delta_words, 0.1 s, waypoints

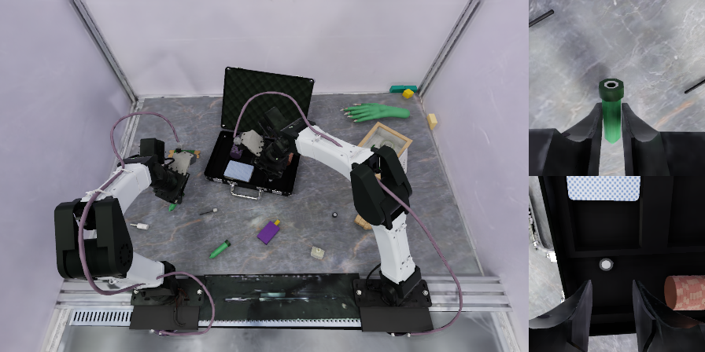R -3 792 473, -44 89 15, 29 -2 96, 37. L -299 817 390, 15 95 29, 89 0 -46, 16. Camera 859, -2 87 50, 100 3 0

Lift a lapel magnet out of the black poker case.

R left 4 up 3 ccw 1 tipleft 2 close 1 L right 0 tipnear 1 close 16
